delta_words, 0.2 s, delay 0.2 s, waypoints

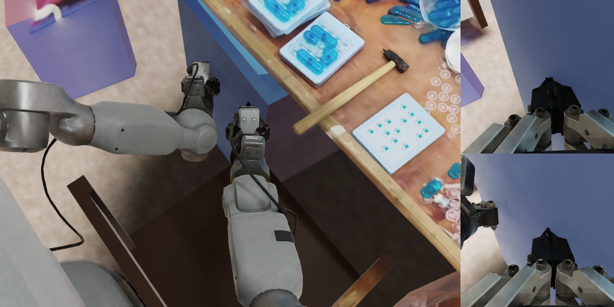R 41 993 553, 4 46 89, 100 -1 -4, 0. L -69 1090 714, 2 53 85, 100 0 -2, 0. Camera 777, 0 92 40, 100 0 0

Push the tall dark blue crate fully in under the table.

R right 30 up 14 away 2 tipaway 1 cw 2 tipright 1 L right 26 up 18 away 4 tipaway 1 cw 2 tipright 2
